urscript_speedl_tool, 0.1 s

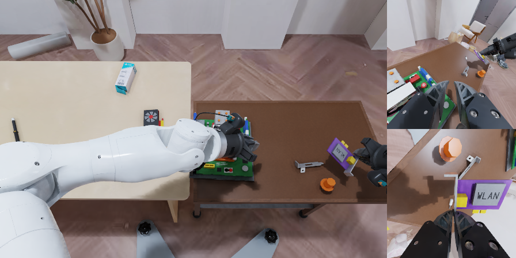R 500 707 336, -10 86 50, -71 -42 57, 3. L 168 650 345, 73 58 35, 59 -28 -76, 18. Camera 814, 0 86 51, 100 0 0

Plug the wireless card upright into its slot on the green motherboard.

speedl(in_tool([0.098, 0.107, -0.004, -0.26, -0.05, 0.43]), a=5) # right
rq_move(255) # right
speedl(in_tool([0.000, 0.000, 0.000, 0.00, 0.00, 0.00]), a=5) # left
rq_move(197) # left
